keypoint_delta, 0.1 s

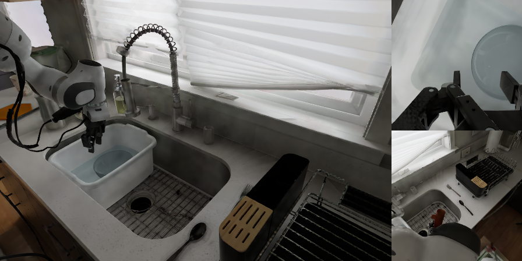R -409 550 786, -21 98 3, 15 0 99, 49. Camera 563, -1 52 85, 100 2 0

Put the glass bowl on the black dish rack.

R500539508500500496501500505
